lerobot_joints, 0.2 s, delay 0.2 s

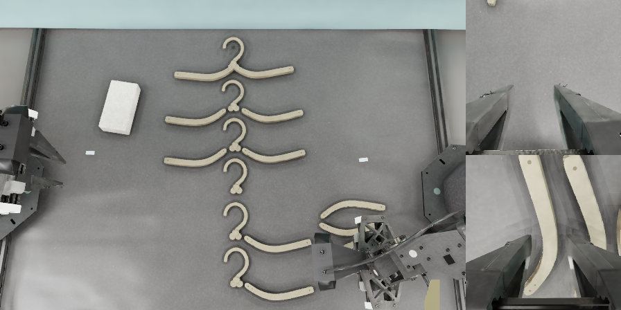R joints 33 4 52 -1 36 27, -123 -251 17, 0 1 -100, 100 6 0, 26. L joints 0 -58 60 0 53 1, -1 271 178, -1 -56 -83, -100 1 0, 29. Camera -154 -12 818, 28 1 -96, 2 -100 0
{"right_j1.pos": 33.2, "right_j2.pos": 3.9, "right_j3.pos": 51.8, "right_j4.pos": -0.9, "right_j5.pos": 35.8, "right_j6.pos": 27.4, "right_grip.pos": 39, "left_j1.pos": 0.2, "left_j2.pos": -58.2, "left_j3.pos": 60.3, "left_j4.pos": -0.4, "left_j5.pos": 53.2, "left_j6.pos": 0.6, "left_grip.pos": 44}

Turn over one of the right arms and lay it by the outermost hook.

{"right_j1.pos": 33.1, "right_j2.pos": 4.6, "right_j3.pos": 51.8, "right_j4.pos": -1.0, "right_j5.pos": 35.7, "right_j6.pos": 27.4, "right_grip.pos": 40, "left_j1.pos": 0.2, "left_j2.pos": -58.2, "left_j3.pos": 60.3, "left_j4.pos": -0.4, "left_j5.pos": 53.2, "left_j6.pos": 0.6, "left_grip.pos": 46}
